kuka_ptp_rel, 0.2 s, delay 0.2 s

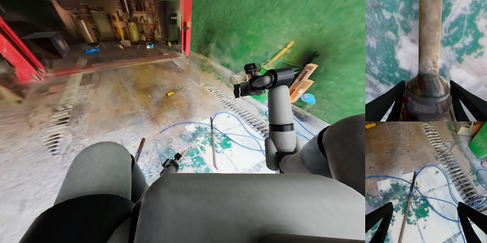R joints -14 19 8 -131 22 89 6, 596 -270 586, 76 -10 -64, 3 -98 19, 89. L joints 19 -6 -1 -71 -56 33 -26, 385 148 38, 24 1 -97, -59 -79 -15, 61. Torso joints 185. Base. Camera 64 62 903, 69 0 -73, 0 -100 0

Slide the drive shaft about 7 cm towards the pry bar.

L: PTP_REL {A1 4.83, A2 4.76, A3 -3.84, A4 -15.07, A5 -1.05, A6 6.39, A7 -6.39}
L: GRIP(84.1)
SET_base({forward 0.0, left 0.0, turn_left -0.05})
